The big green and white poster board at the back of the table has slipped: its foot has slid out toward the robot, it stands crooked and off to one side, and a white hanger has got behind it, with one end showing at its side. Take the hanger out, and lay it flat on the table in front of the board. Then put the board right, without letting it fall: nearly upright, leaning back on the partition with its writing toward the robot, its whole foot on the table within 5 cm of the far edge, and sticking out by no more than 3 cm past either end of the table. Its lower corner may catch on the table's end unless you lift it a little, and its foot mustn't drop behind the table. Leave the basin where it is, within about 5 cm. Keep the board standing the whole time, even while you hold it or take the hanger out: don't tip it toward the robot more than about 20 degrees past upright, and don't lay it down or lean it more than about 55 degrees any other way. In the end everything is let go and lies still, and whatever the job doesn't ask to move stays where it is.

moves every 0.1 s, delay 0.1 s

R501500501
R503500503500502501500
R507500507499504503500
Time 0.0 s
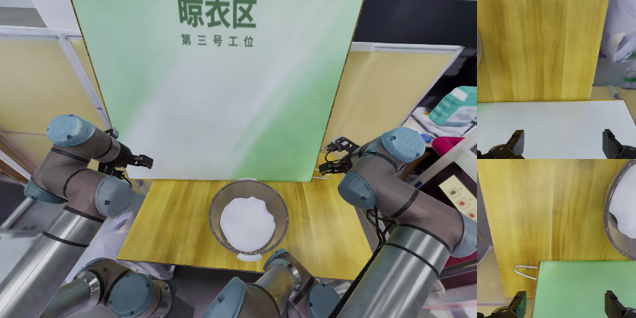C547 R594636362503588547400501504087 L411638371502589545400500505087

R511499512498508505500
R516498517498511507500
R521499523497515509500
R526500529496518510500
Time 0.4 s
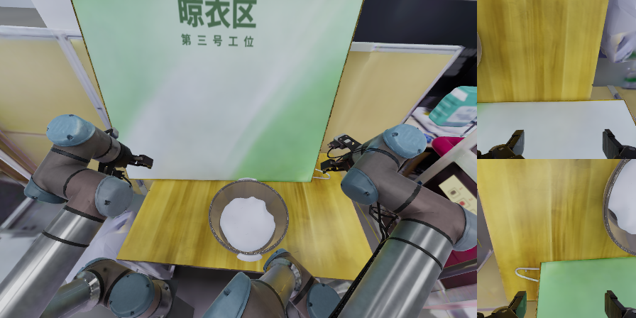C547 R598636366502589545401495513087 L411638371502589545400500505087

R531503534496521512500
R535505540495523513500
R538509545494526514500
R541513550493529515500
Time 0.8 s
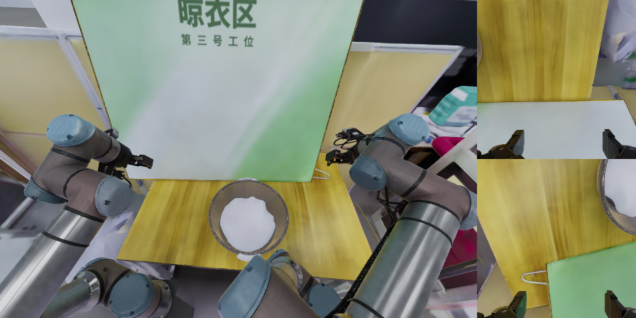C547 R605637374500591542405487529087 L411638371502589545400500505087

R543518555492531515500
R545524559492533516500
R546530563491535516500
R546537567491536515500
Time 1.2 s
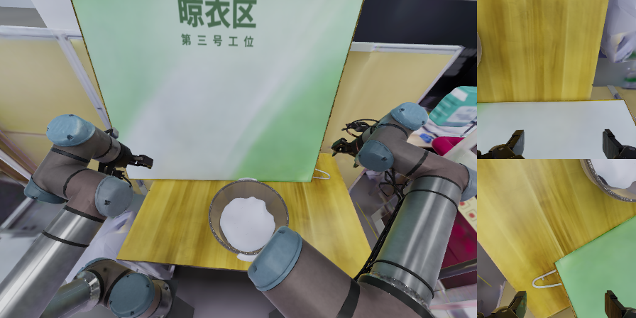C547 R617643388498594535421477557087 L411638371502589545400500505087

R546543569490537515500
R545550571490538514500
R543557572489539514500
R541564573489540513500
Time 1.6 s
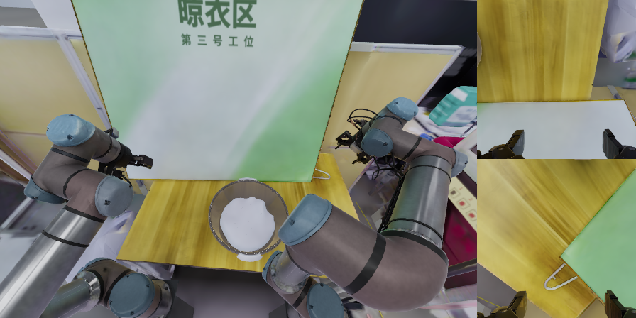C547 R628652403496596529443474578087 L411638371502589545400500505087

R538570572489540512500
R535576570489540511500
R531580568489539510500
R527584565489538509500
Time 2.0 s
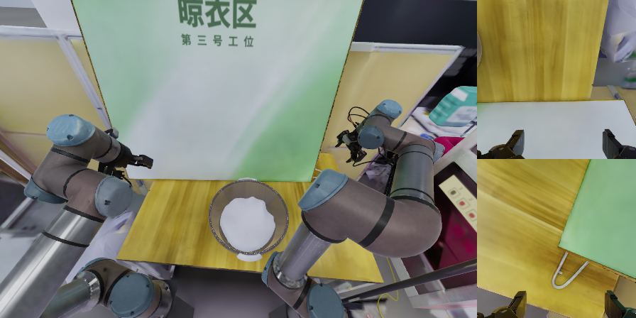C547 R638672422494598520479479595087 L411638371502589545400500505087

R523586561489537508500
R519587557489535507500
R516587553489534506500
R513585548490532505500
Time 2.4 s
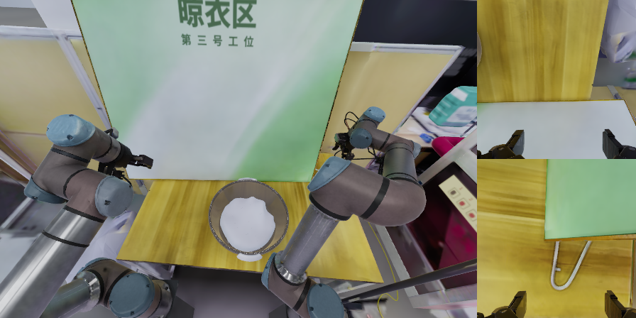C547 R643690434493599514506487599087 L411638371502589545400500505087

R510582543491530504500
R507577537492527503500
R505570532492524502500
R503562527493521502500
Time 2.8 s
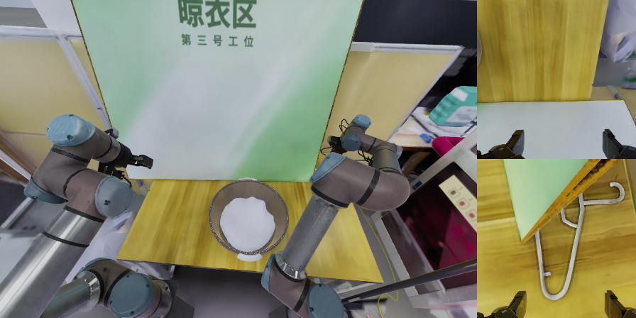C547 R646710444492599508530495595087 L411638371502589545400500505087

R501553522494517501500
R501543517496514501500
R500531512497510500500
R500520508498506500500
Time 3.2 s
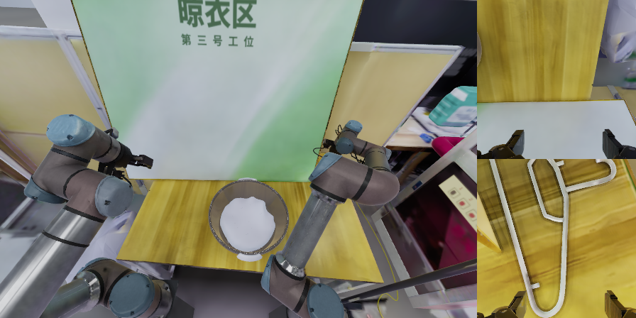C547 R646722449492600504543500590087 L411638371502589545400500505087

R500511505499503500500
R500506503
R500503502
R500502501
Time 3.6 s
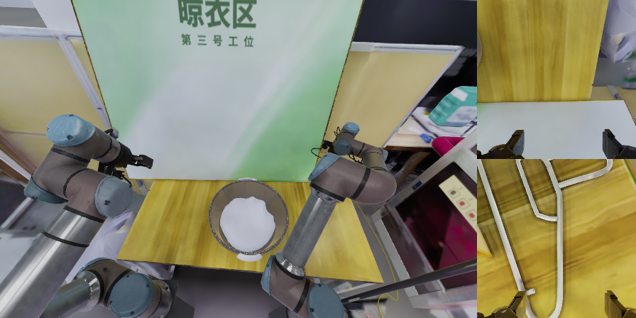C547 R646724449492600504546501589087 L411638371502589545400500505087

hold
hold
hold
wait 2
R499504499500500500460
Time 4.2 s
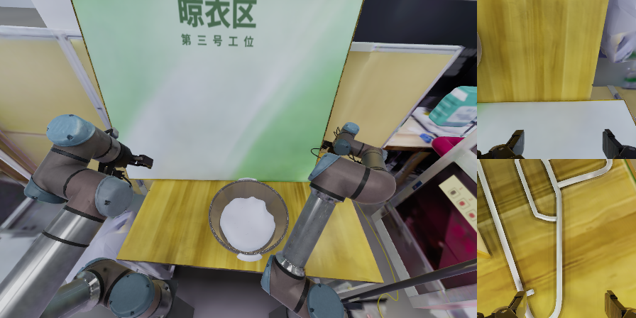C547 R646725450492600504546500589087 L411638371502589545400500505087

R499509498500500500460
R498514497500500500460
R497518496
R497520495500499500460
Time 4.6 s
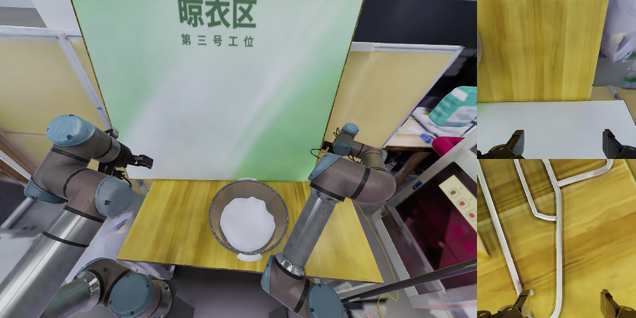C547 R646727450492600504546500589065 L411638371502589545400500505087

R497521495500499500463
R497520496500499500477
R498519497500499500481
R498517498500500500485
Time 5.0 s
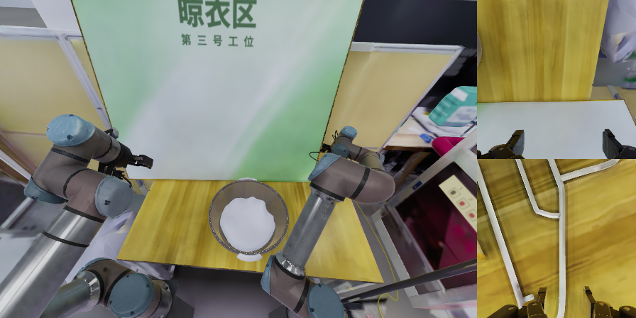C547 R646731449492600504545500589034 L411638371502589545400500505087

R498516499499500500494
R498515499
R498515499
R499512499500500500471
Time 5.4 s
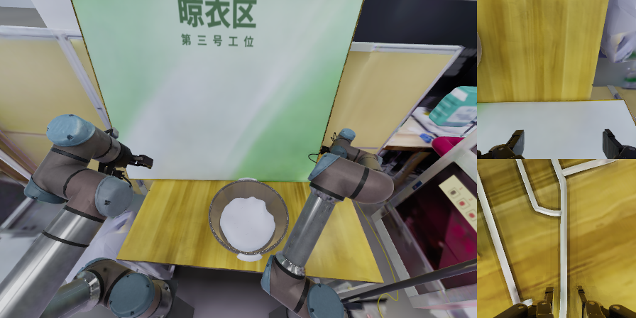C547 R645735449493600504545500589028 L411638371502589545400500505087

R499509499500500501471
R499506499500500501471
R499504499
R499502499500500500479
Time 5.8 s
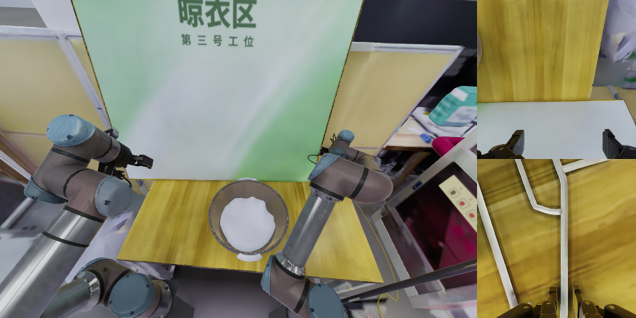C547 R645736449492600504545500589009 L411638371502589545400500505087

R500502498500500500491
R500502498500500500491
R500502498499500500491
R500501498
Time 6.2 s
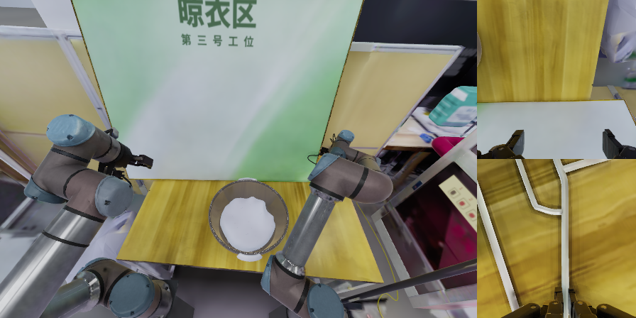C547 R645736449492600505545499589008 L411638371502589545400500505087

R500501498
R500501498
R500501498
R504497499
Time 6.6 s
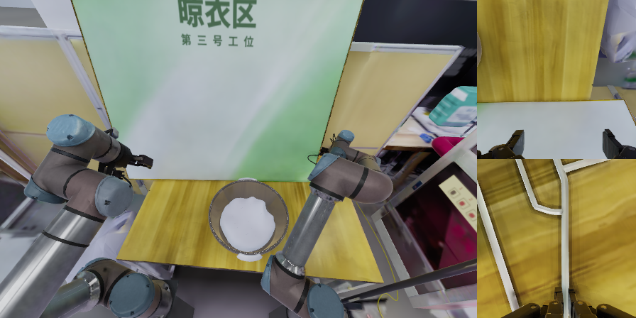C547 R645736449492600504545500589008 L411638371502589545400500505087

R508492500
R511488500
R512487501
R513485501
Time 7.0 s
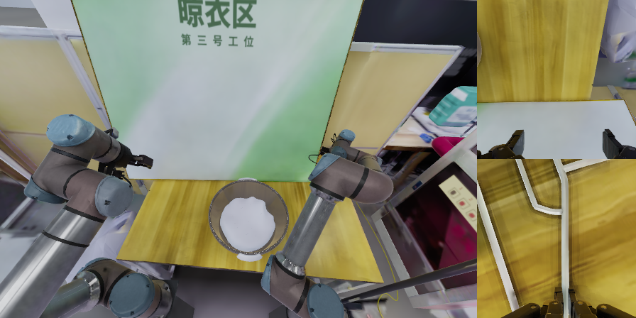C547 R647735449492600503545501589008 L411638371502589545400500505087

R514484501
R515482502
R513484502
R510487501
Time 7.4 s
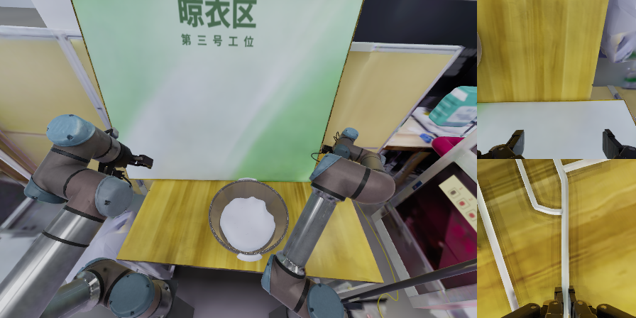C547 R650732449492600503545501589008 L411638371502589545400500505087

R506492501
R504495500
R502496500
R501497500
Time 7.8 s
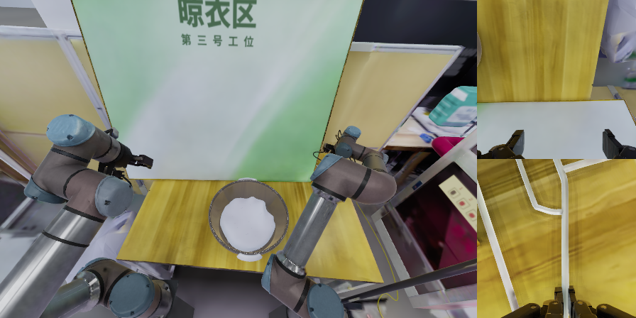C547 R651730449492600503545501589008 L411638371502589545400500505087

R501498500
R501498500
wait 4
R512499500
R544500498501503500491
R591501492501506500491
R640505480501509501491
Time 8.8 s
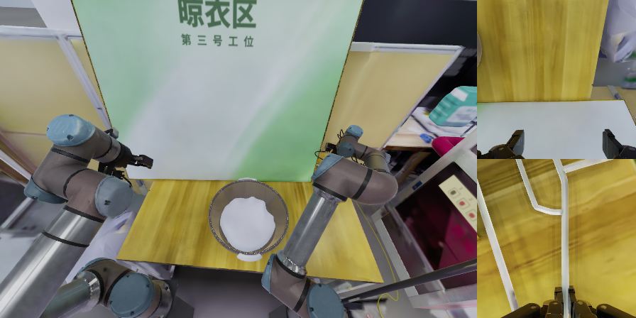C547 R657729449493600504546500589008 L411638371502589545400500505087

R622505481501508501491
R649506465501510501491
R611506470501508501491
R632508454501509501491
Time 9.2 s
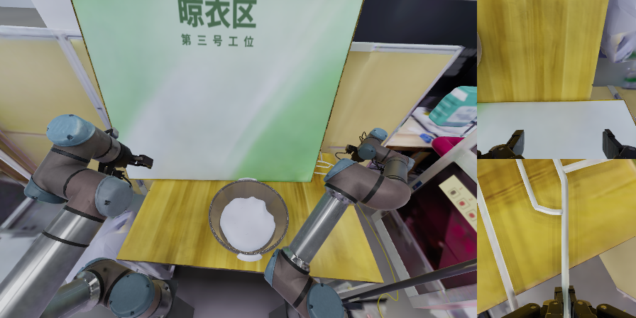C547 R691729443493600506553499585008 L411638371502589545400500505087

R599507462500507501491
R614509448501508500491
R612509441501508500491
R588509451500507500491
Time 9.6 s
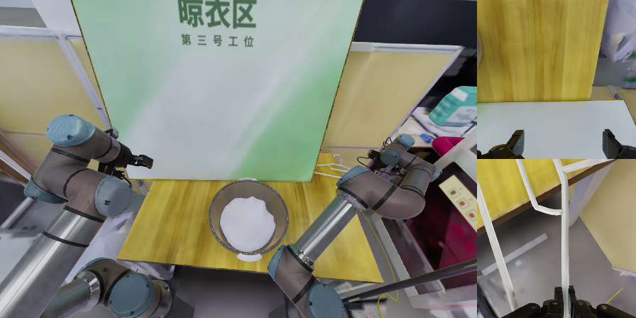C547 R718730432493600507558498581008 L411638371502589545400500505087

R571508457500506501491
R544507472500504501491
R526506483
R513506491
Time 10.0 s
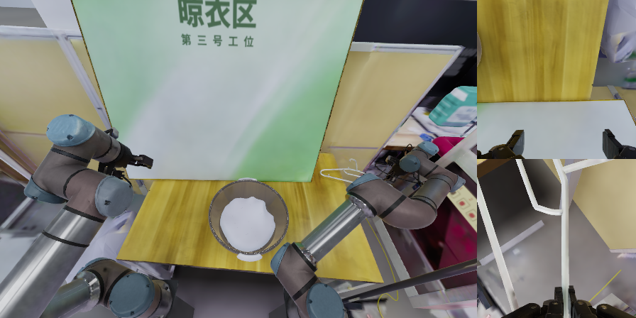C547 R734730422494599508562498578008 L411638371502589545400500505087

R505505495
R502505498
R500505499
R500505500
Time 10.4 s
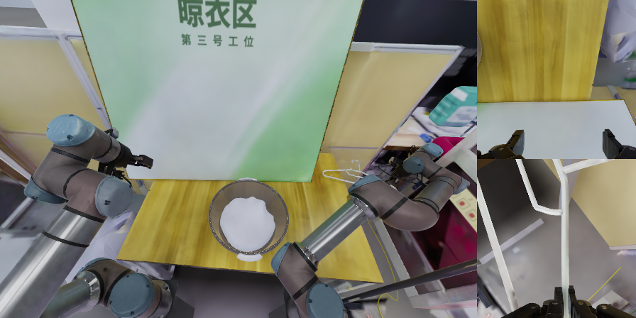C547 R735731420493599508562498578008 L411638371502589545400500505087

R499503500
R499502500
hold
R498500500500499500491
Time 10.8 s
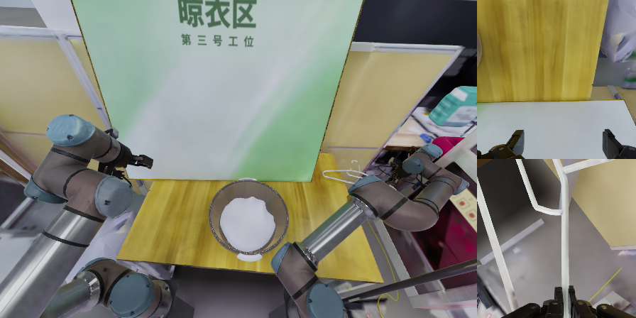C547 R735732420493599508562499578008 L411638371502589545400500505087

R494498499500497500491
R488496498500494499491
R479492497500490499491
R470488495500487499491
R459487491500483499491
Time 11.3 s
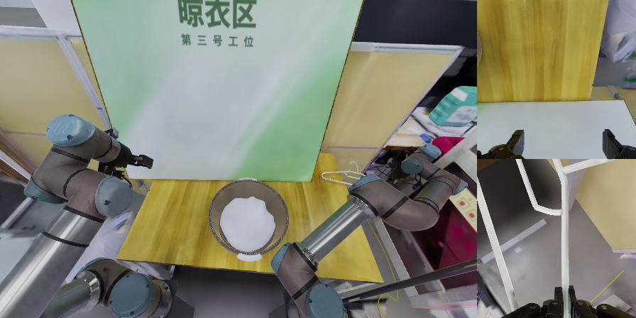C547 R731732420492599507557499582008 L411638371502589545400500505087

R449487487500480499492
R439486482500477499491
R429487476500474499491
R420488470500472499492
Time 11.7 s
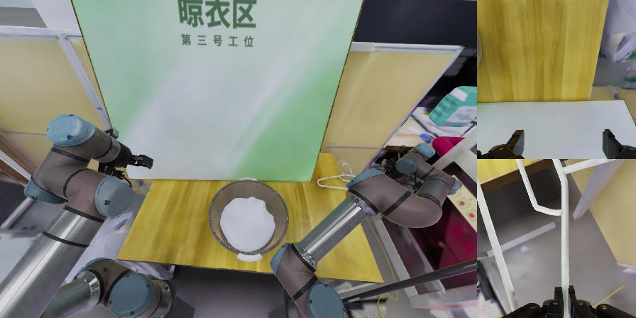C547 R719730417491599506543499590008 L411638371502589545400500505087

R412490464500470499491
R406493458500470499491
R401496452500469499491
R397498447500470500491
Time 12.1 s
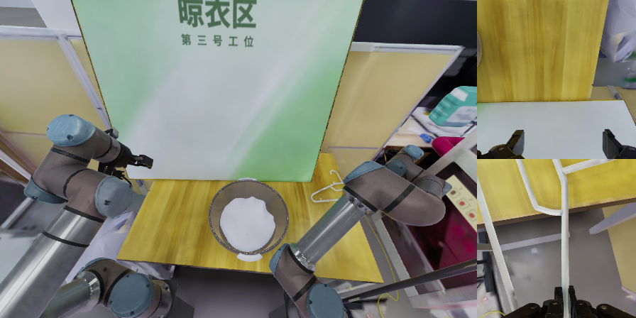C547 R698728408491600503519499598008 L411638371502589545400500505087

R396501443500470500491
R397503441500471500491
R401506440500473500491
R408507442500475500491
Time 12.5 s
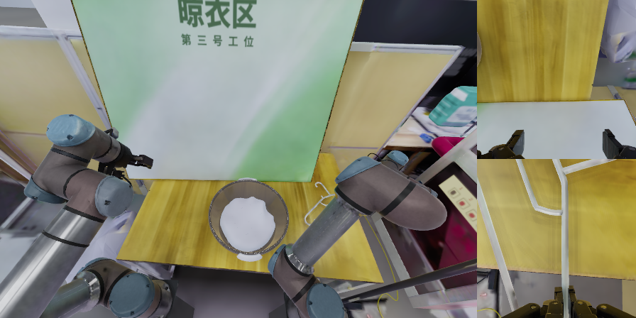C547 R672729395490599501495499600008 L411638371502589545400500505087

R417508446500478500491
R428508452501481500491
R442506460501484500491
R457504470501489500491
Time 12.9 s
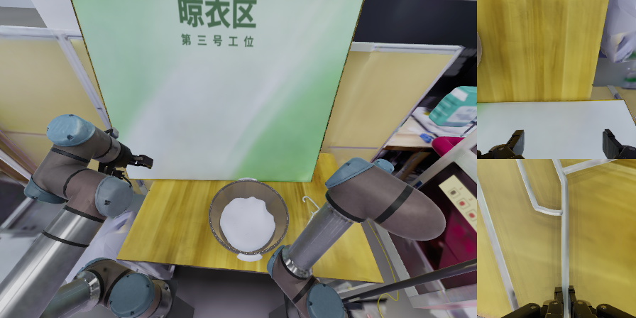C547 R653731383489599499477498597008 L411638371502589545400500505087

R473502481500493500491
R485501489500496500491
R492499495
R497499498
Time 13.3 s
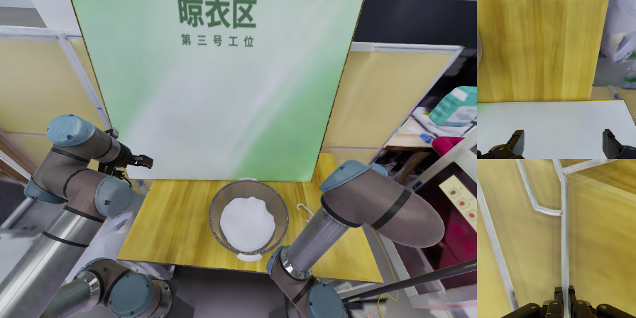C547 R646732378489599499471498596008 L411638371502589545400500505087

R499498499
hold
hold
hold
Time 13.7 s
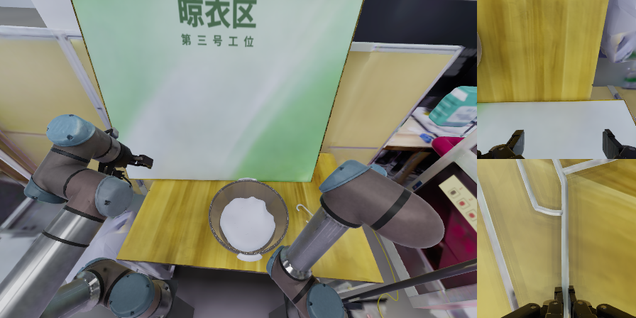C547 R646732378489599499471498596008 L411638371502589545400500505087

hold
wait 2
R500505501
R500510500498500499492
R500514500
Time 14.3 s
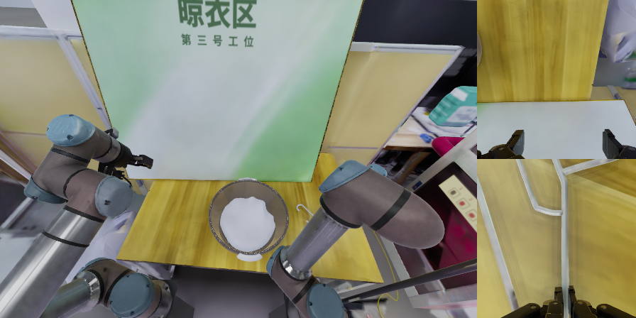C547 R646732378490599499471498596008 L411638371502589545400500505087

R499518499496500499491
R499515499497500500514
R499511500498500500514
R500507500499500500514
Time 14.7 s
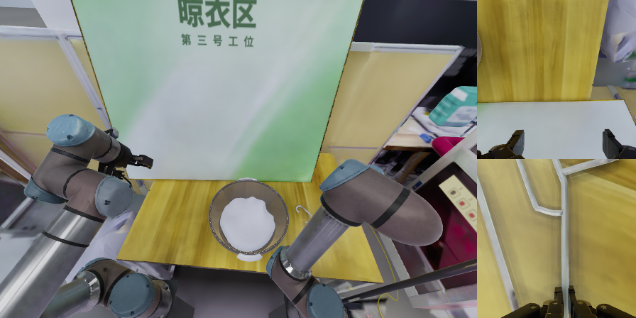C547 R646735378490599496470501596008 L411638371502589545400500505087

R500504500499500500514
R500503500499500500512
R500502500
hold
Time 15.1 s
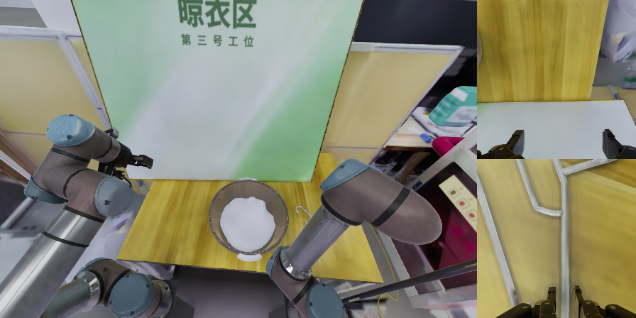C547 R646736378490599496470501595022 L411638371502589545400500505087

hold
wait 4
R500494500
R500488500
R500482500
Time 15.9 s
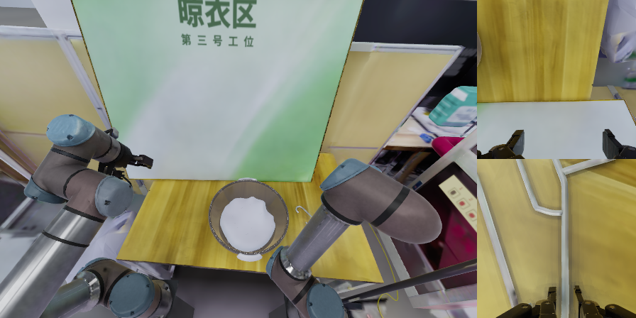C547 R645736378490599495470502596022 L411638371502589545400500505087

R501477501
R501480501
R501479501501500500528
R500478500501500500528
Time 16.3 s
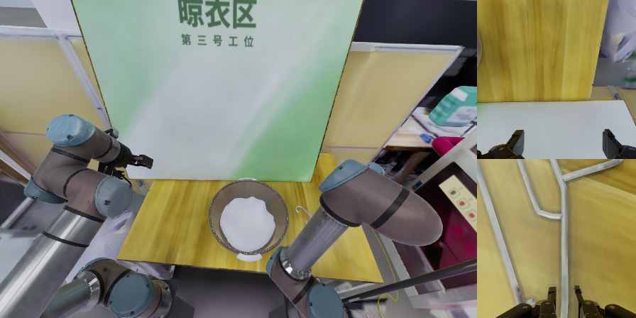C547 R646731378490599495470502596022 L411638371502589545400500505087

R500477500501500500528
R500479500501500500528
R501484500500500500521
R501490500500500500507
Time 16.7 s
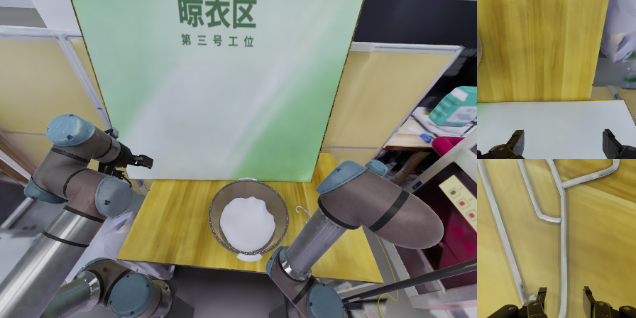C547 R645726378490599495470501596050 L411638371502589545400500505087

R501494500
R501496500
R501497500
R501498500
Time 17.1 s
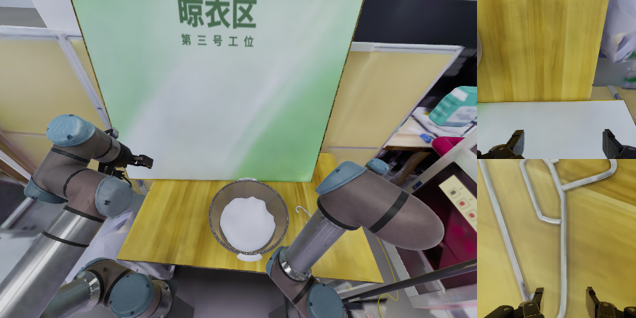C547 R646725378490599495470502596050 L411638371502589545400500505087

hold
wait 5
R499500503500501501500
R498500511500502504500
R496500522499504508500
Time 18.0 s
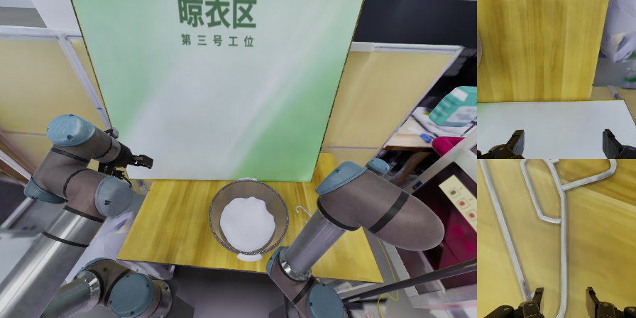C547 R646724379490599496471501596050 L411638371502589545400500505087

R492500536498507514500
R488499549496510520500
R484498561494513525500
R480496569492516529500
